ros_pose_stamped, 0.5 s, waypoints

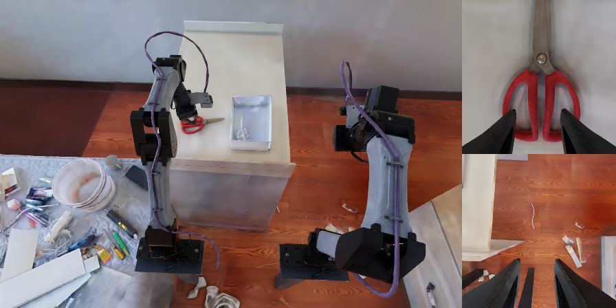R 275 -278 463, 48 -1 -88, 0 -100 1, 31. L 457 200 333, 6 -21 -98, -96 -28 0, 40. Camera -163 28 1071, 53 2 -85, 4 -100 0
right_pose: {position: {x: 0.2749, y: -0.2781, z: 0.4630}, orientation: {x: 0.968, y: -0.001, z: 0.250, w: 0.006}}
right_gripper: {position: 0.0312}
left_pose: {position: {x: 0.4573, y: 0.1995, z: 0.3330}, orientation: {x: 0.795, y: -0.597, z: 0.087, w: 0.068}}
left_gripper: {position: 0.0401}

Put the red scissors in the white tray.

right_pose: {position: {x: 0.2750, y: -0.2781, z: 0.4632}, orientation: {x: 0.968, y: -0.001, z: 0.250, w: 0.006}}
right_gripper: {position: 0.0323}
left_pose: {position: {x: 0.4528, y: 0.2035, z: 0.3189}, orientation: {x: 0.788, y: -0.604, z: 0.090, w: 0.078}}
left_gripper: {position: 0.0410}
